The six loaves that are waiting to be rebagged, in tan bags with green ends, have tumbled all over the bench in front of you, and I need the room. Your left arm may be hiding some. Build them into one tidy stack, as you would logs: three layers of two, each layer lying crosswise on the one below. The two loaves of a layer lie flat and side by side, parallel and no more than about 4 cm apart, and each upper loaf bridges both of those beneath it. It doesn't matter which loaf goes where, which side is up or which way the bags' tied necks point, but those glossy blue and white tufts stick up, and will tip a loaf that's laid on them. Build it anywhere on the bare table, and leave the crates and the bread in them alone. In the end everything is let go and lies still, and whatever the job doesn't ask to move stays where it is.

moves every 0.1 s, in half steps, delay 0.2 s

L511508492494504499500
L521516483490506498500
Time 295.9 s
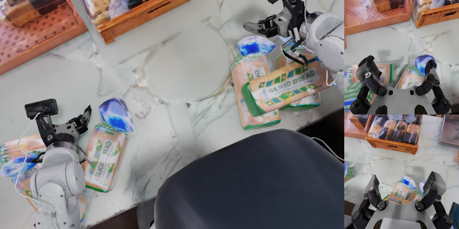C580 R555677350449559562576499564121e632676258 L423709289480562576597500525120e435688164

L530520479476516495500
L534526474463524494500
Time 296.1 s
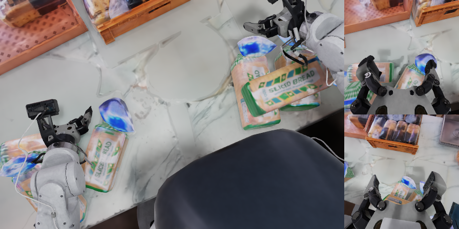C580 R555677350449559562576499564121e632676258 L425710287482565574597501524120e434687164

L529518476458528496500
L532522473453530496500
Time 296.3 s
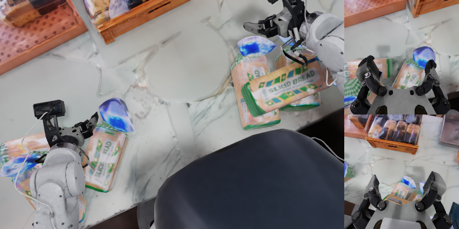C580 R555677350449559562576499564121e632676258 L429713284488573568599500517120e432686166

L530522474453530500500e435460569
L529522471452530504500e413428572
